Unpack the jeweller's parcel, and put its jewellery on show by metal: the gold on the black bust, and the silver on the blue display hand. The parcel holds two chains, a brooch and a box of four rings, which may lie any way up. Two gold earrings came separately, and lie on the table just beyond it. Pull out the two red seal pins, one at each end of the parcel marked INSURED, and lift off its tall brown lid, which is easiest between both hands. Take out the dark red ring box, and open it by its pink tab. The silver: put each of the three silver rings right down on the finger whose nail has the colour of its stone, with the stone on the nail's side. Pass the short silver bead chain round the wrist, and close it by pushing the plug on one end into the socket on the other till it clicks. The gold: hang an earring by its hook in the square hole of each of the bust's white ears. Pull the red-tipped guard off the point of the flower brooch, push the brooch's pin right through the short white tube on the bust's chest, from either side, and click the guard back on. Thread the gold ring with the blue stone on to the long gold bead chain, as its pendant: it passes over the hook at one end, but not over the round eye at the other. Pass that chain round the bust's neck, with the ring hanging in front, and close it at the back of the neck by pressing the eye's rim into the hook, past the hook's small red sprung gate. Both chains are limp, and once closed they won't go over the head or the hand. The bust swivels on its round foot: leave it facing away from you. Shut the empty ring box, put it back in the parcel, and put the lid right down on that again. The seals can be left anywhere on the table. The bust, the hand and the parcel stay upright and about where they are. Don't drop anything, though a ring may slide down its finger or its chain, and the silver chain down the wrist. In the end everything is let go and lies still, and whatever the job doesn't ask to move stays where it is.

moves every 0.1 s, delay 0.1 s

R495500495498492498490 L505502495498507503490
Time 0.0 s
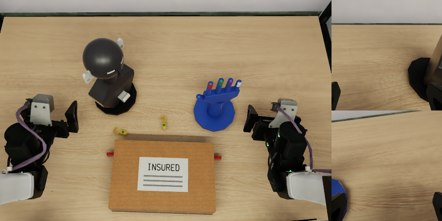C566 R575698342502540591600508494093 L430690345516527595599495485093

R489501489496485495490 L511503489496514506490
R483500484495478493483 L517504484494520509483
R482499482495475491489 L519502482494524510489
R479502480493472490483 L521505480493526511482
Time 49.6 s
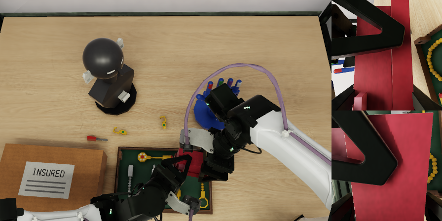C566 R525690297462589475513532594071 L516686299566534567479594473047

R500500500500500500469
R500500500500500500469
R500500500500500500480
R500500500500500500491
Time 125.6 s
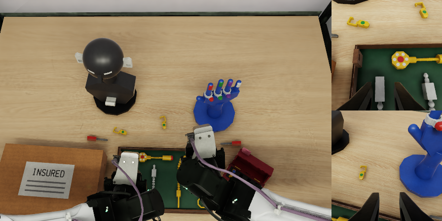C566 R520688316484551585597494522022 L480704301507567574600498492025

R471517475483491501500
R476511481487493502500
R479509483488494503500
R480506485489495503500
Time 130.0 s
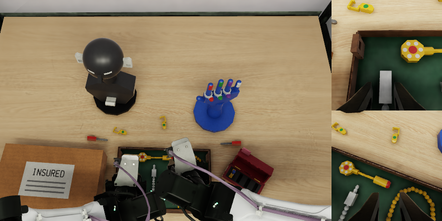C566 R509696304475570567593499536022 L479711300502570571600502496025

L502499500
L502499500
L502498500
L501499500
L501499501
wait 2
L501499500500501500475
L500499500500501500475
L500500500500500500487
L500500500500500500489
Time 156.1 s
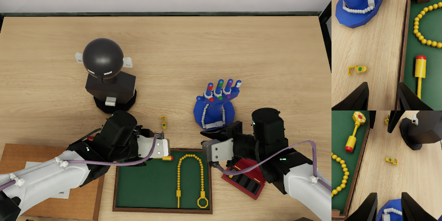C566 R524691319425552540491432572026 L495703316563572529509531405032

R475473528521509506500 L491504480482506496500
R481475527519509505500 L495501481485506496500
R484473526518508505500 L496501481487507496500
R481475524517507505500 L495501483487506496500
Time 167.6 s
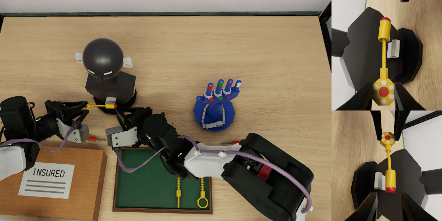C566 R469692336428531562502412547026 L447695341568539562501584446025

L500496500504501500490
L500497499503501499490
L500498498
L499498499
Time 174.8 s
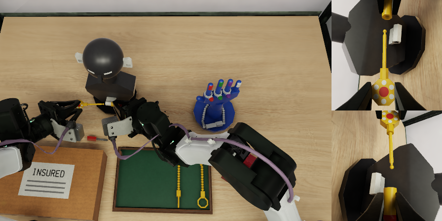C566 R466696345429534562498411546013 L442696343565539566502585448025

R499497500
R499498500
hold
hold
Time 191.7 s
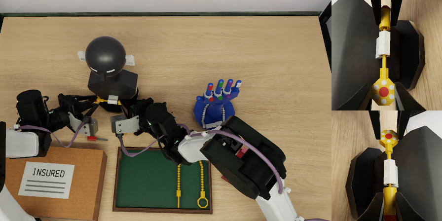C566 R470703349430531564503411546013 L451704350571537559496587451025

R491497493500496502490 L521497493499506497490
R490496493500495502490 L522497492500506497490
R489496491500495502490 L524496491500507497490
R489496491500495502490 L523496491500507497490
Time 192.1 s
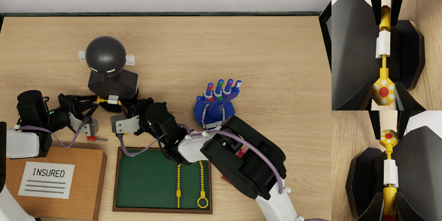C566 R470703350430531564503411546013 L452704350571537560497587451025

R488496491500495502490 L523496491499508497490
R489496491500495502490 L523496491499508497490
R489496491500495502490 L523496491499508497490
R489496491500495502490 L523496491499508497490
R489496491500495502490 L523496491499508497490
R489496491500495502490 L523496491499508497490
R489496491500495502490 L523496491499508497490
R489496491500495502490 L523496491499508497490
R489496491500495502490 L523496491499508497490
R489496491500495502490 L517497493499506498490
R489496491500495502490 L512498495499504498490
R489496491500495502490 L512498496499504498490
R491497493500496502490 L508499497499503499490
R493497494500497502490 L505499498500502499490
R495498496500497501490 L503500499500501500490
R495498496 L501500500
R497499498500499501490
R500500500
R502501501500501500490
R502501501 L502500500
L502500500
R502501501
hold
L502500499
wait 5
R504501501
R507501501499502500490
R507501501 L502500500
R507501501
R507501501
R507501501
R507501501
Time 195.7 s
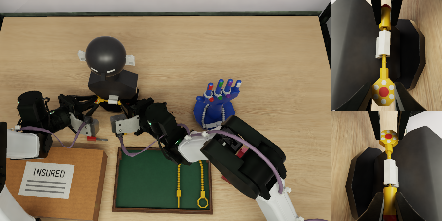C566 R470703349430531564503411546013 L452704350570537561496587451025

R506501502
R505501502
R505501503
R505501503
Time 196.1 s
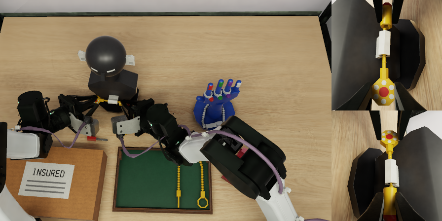C566 R470703349429530564504411546013 L452704350570537561496587451025

R505501504
R505502504
R505502504500503498490
R504502504
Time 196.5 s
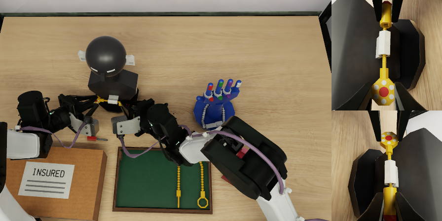C566 R470703348429530563504412547013 L452704350570537561496587451025

R504503504 L502500499
R504503504
R504504504
R504504504
R503503503
R503503503
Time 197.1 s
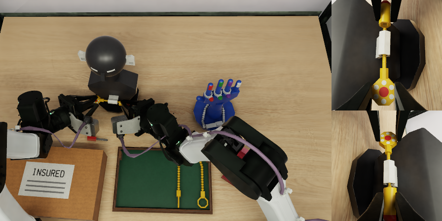C566 R471703349429531564504412547013 L452704350570537561496587451025

R502503502
R501502502
hold
hold
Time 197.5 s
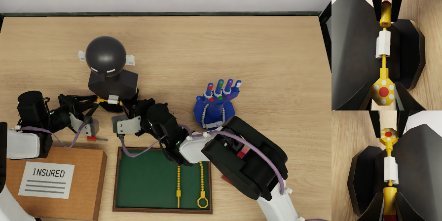C566 R471703349430531565504412547013 L452704350570537561496587451025

hold
R499501502
R499501503
R499501503
R498501502
R498502502
R499502501
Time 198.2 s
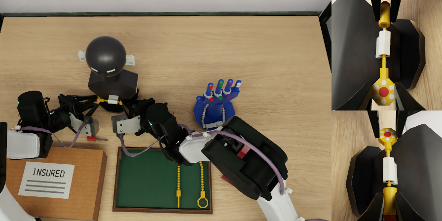C566 R471703349430531565504412547013 L452704350570537561496587451025

R499503501
R500504500
R500504500
R500504500
R500504500
R500505500
R501505500
R501505500
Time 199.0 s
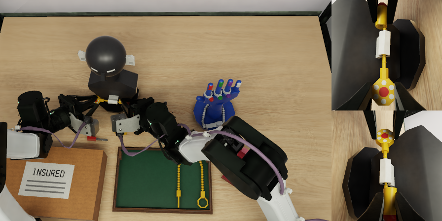C566 R471702350430531565504411546013 L452704350570537561496587451025

R501503500
hold
hold
hold
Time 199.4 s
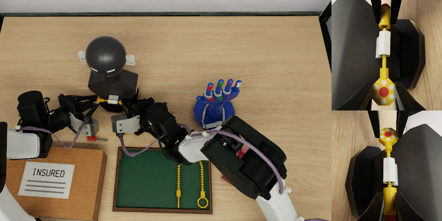C566 R471703350430531565503412547013 L452704350570537561496587451025

R498500500
R496500500
R494500501501499500490
R493500501
R494501500
R495500499
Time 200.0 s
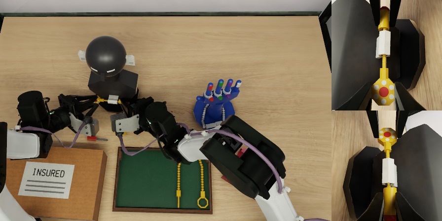C566 R470703350430531565503411546013 L452704350570537561496587451025

R495500499 L502500499
R495500499 L502500499
R495500499 L502500499
R495500499 L502500499
R495500499 L502500499
R495500499 L502500499
R494500498 L502500499
R494500498 L502500499
R494500498 L502500499
R495500499 L502500499
R495500499 L502500499
R495500499 L502500499
R494500498 L502500499
R494500498 L502500499
R495500499 L502500499
R495500499 L502500499
R494500498500499500490 L502500499
R492500496 L502500499
R492500495500498500490 L502500499
R492500495 L502500499
R492500495 L502500499
R492500495 L502500499
R492500495 L502500499
R492500496 L502500499
R492500496 L502500499
R492500495 L503500499
R493500495 L503500499
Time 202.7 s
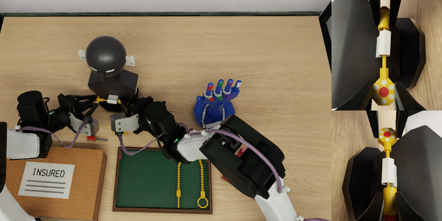C566 R470703351430531565503411546013 L451704351570537561497587451025

R493500495 L503500498
R494500495 L501500499499501500490
R493500495 L499500500499500500490
R493500495 L497501501
R493500495 L495501501499498500490
R494500495 L496501501
R494500495 L496501501
R494500495 L496501501
R494500495 L496501501
R494500495 L496501501
R494500495 L497500501
R495500495 L497501501
R495500495 L497501501
R495500495 L495501502
R495500495 L493501502
R495500495 L493501502
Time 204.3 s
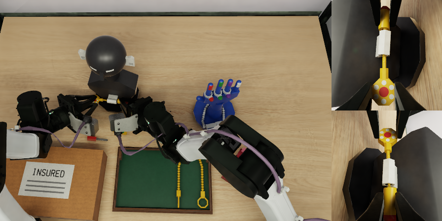C566 R468703350430531564503411546013 L451704351570537562497587451025

R499500497 L494500502
R499499497 L495500502
R499500497 L495500502
R499500497 L495500502
R499500497 L495500502
R499500497 L495500502
R499500497 L495500502
R499500497 L495500502
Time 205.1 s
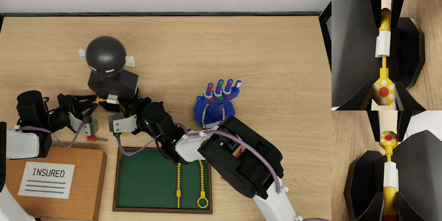C566 R468703350430531564503411546013 L451704351570537561497587450025

R499500498 L495500502
R500500498 L496500501
L496500502
L497500502
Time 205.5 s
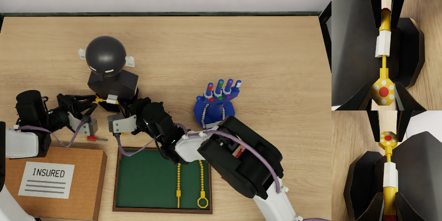C566 R468703350430531564503411546013 L451704350570537561497587450025

L497500502
L497500502
L497500502
L497500501
L498500501
L498500501
L498500501
L498500501
L498500501
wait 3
R500500499 L501500500
R499500498 L503500500
R499500498 L505499499
R498500498500499500490 L507499499500500500490
R498500498 L508499498500501499490
R497499498 L510499498
R496499497 L512499497
R496499497500498501490 L514499496500502499490
R496499497 L514499497
R496499497 L513499497
R496499497 L513498497
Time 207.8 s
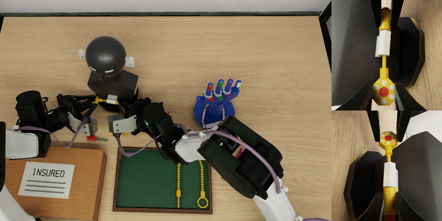C566 R468703350430530564503411546013 L451704350570537561497587450025

R496499497 L513498497
R496499497 L513499497500503499490
R496499497 L511499497
R496499497 L512498497
R496499497 L511498497
R496499497 L511498497
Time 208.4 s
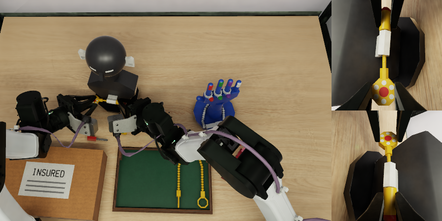C566 R468703350430530564503411546013 L451704350570537561497587450025

R496499497 L510498497
R496499497 L510498497
R497499499 L510498497500503499490
R498499500 L510498497500503499490
R499499501 L511498497500503499490
R500500502 L513498496500504499490
L513498496500504499490
L513498496500504499490
L512498496500504499490
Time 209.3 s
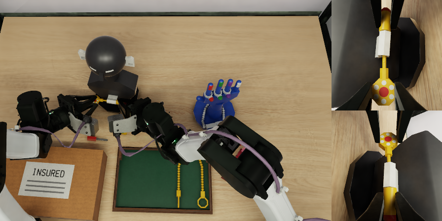C566 R468703350430530564503411546013 L451704350570537561497587450025

L511498496500503499490
L511498496500503499490
L511498496500503499490
L511498496500503499490
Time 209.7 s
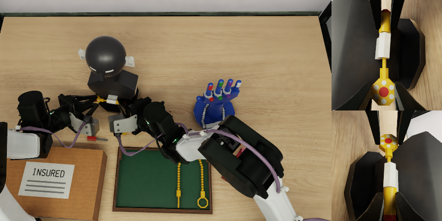C566 R468703350428530563503411546013 L452704350570537561497587451025

L510498496500504499490
L510498496499504499490
R498499500 L512498496500504498490
R496498499500499501490 L513498495499505498490
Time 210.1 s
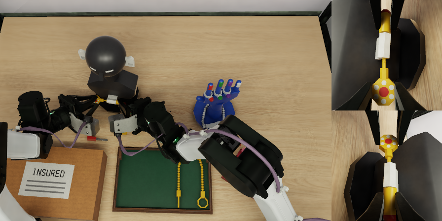C566 R468703350428530563503411546013 L452704350569537562497587451025

R495498498 L514497494500505498490
R493497497500498501490 L515497493500506498490
R491497496500497501490 L516497493500506497490
R489496494500496502490 L517496492500507497490
R487495493500496502490 L518496491500507497490
R486495492500495502490 L519496491500508497490
R484494491500494503490 L520496490500508497490
R482494490500493503490 L521496490499509496490
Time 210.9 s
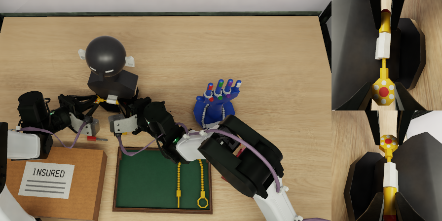C566 R468703350428530563503411546013 L452704350569537562497587451025

R482494490500493503490 L520496490499509496490
R482494490500493503490 L520496490499509496490
R482494490500493502490 L521495490499509496490
R482494490500493502490 L521495490499509496490
R482494490500493502490 L520495490499509496490
R482493490500494503490 L521496490499509496490
R483494490500494503490 L521495490499509496490
R483494490500494502490 L521495490499509496490
R483494490500493502490 L521496490499509496490
R483494490500493502490 L521496490499509496490
R484494491500494502490 L519496491499509497490
R486495492500495502490 L517496492500509497490
R487496493500495502490 L515497494500509497490
R489496494500496502490 L513497495500509498490
R491497495500497501490 L511498496500509498490
R492497496 L509498497499509498490
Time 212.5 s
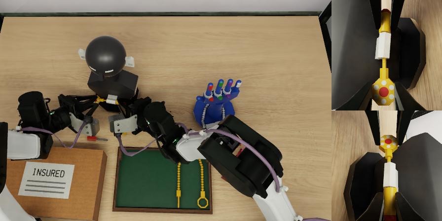C566 R468703350428530563503411546013 L451704351569537562497587451025

R494498497 L508498499499508499490
R495499498500499501490 L507499500500508499490
R497499499 L506499500500508499490
R498500500500500500490 L505500501500507499490
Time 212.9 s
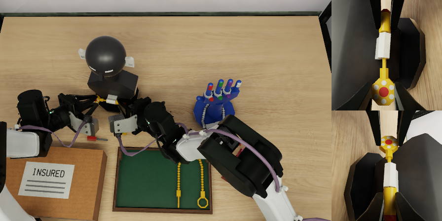C566 R468703350427529562503411546013 L451704351570538560495587451025

R498500499 L507499500500507499490
R497499499 L509499499500507499490
R497499498500499500490 L511499498500506499490
R496499498 L512498497500507498490
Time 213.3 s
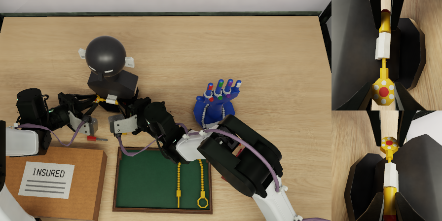C566 R468703350427529562503411546013 L451704351571538559495587451025

R496499497 L514498497500507498490
R495498497 L514498496500507498490
R495498497500498501490 L516497496500508498490
R494498496 L518497495500508497490
R494498496 L518497495500508497490
R494498496 L517497495500508497490
R494498496 L517497495500508497490
R494498496 L517497495500508497490
R494498496 L517497495500508497490
R494498496 L517497495500508497490
R494498496 L517497495500508497490
R494498496 L518497495500508497490
R494498496 L517497495500508497490
R494498496 L517497495500508497490
R494498497 L517497495500508497490
R494498498 L517496494500508497490
R494498499 L517496493500508497490
R494498499 L517495493500508497490
R494498499 L518495493500508497490
R494498499 L517495493500508497490
R494498499 L517495493500508497490
R494498499 L518495493500508497490
R494498499 L518495493500508497490
R495498499 L517495493500508497490
R494498499 L517495493500508497490
R494498499 L518495493500508497490
R496498499 L518496493500508498490
R498499499500499500490 L518496494500508498490
R500499500500500500490 L518496494500507498490
R502500500 L518496494500507498490
R504500500499501500490 L518497494500507499490
R506501500 L518497494500507499490
R506501500 L518497494500507499490
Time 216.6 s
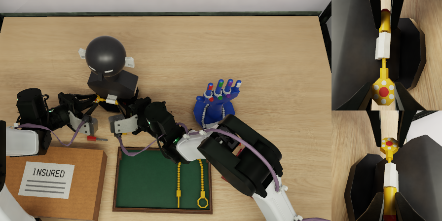C566 R468703350427529561503411546012 L451704351571538559495587451025

R505500500 L518497494500507499490
R505500500 L518497494500507498490
R504501500 L518497494500507498490
R504501500 L518497494500507498490
R504501500 L518497494500507498490
R504501500 L517497494500507498490
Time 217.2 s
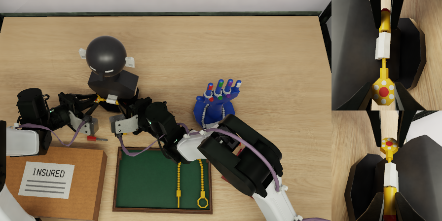C566 R468703350426528561504411545012 L452704351571538559494587451025

R504501500 L517497494500507498490
R503501500 L517497494500507498490
R503500501 L516496493500507498490
R502501502 L514494492500507498490
R501501502 L513493491500507498490
R500501503 L512492490500507499490
R500500503 L513492490500507498490
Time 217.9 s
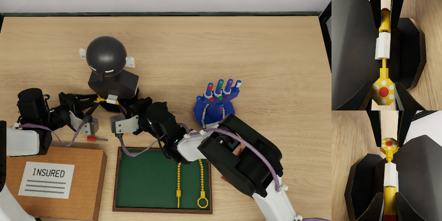C566 R468703350426528561504411545012 L452704351571538559494587451025

R500501503 L513492490500507498490
R500500503 L513492490500507498490
R500500503 L513492490500507498490
R500500503 L513492490500507498490
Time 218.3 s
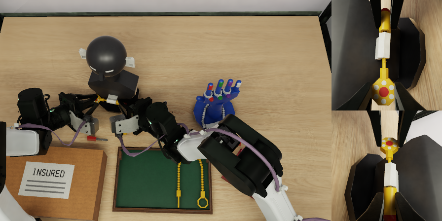C566 R468703350426528561504411545012 L452704351570539559494587450025

R500500503 L513492490500507498490
R500500503 L512493490501507497490
R500500503 L512493491501508497490
R501500502 L512493491501508496490
